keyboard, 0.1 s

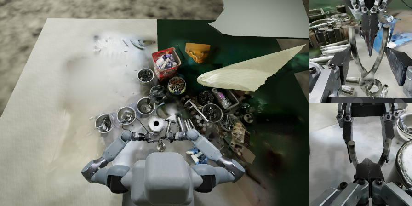R 70 1279 230, -85 53 0, -1 -2 100, 0. L 60 1274 232, 96 27 0, 0 1 -100, 48. Camera 1557, 1 91 41, 100 -1 0

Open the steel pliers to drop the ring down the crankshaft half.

L> x36
